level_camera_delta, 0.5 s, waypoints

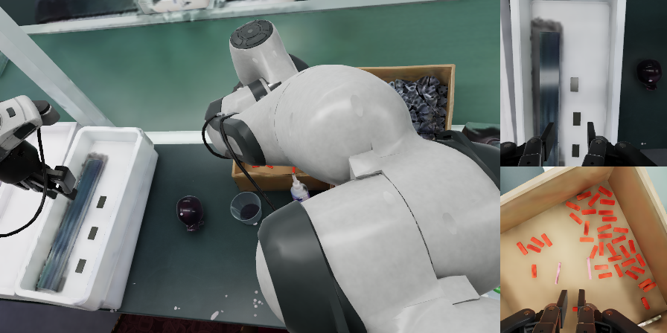R -123 831 505, -1 100 2, 54 -1 84, 17. L -528 647 355, 0 100 0, 98 0 -18, 40. Camera 866, -22 85 48, 97 25 0

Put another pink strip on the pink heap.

R475498492498519499501 L500500500500499500499
